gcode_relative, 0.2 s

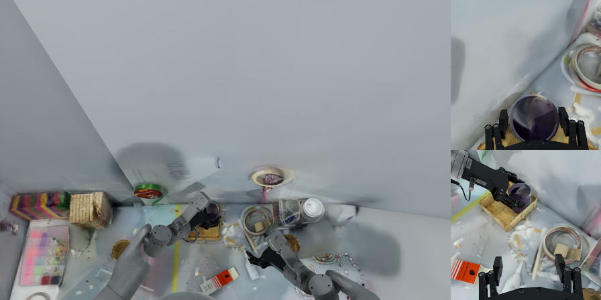R 330 -133 149, 59 59 -56, 71 -71 0, 69. L 467 25 60, 56 -55 -62, -70 -71 0, 67. Camera 71 -50 1278, 46 2 -89, 1 -100 -2

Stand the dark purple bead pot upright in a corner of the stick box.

T1 G91 G1 X0.0 Y0.0 Z0.0 A0.0 B0.0 C0.0 S70.2
T2 G91 G1 X-0.3 Y0.0 Z-0.1 A0.0 B0.0 C0.0 S70.6
